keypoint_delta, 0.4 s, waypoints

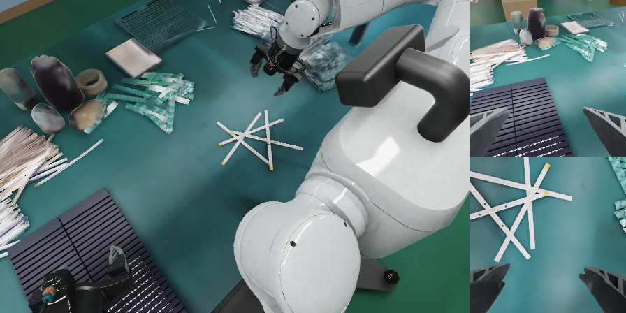R 96 641 641, -30 95 7, -77 -28 58, 79. L -258 543 107, -32 58 74, 92 0 40, 79. Camera 798, 0 86 51, 100 0 0

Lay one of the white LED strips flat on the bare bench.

R478560424568492525527528449
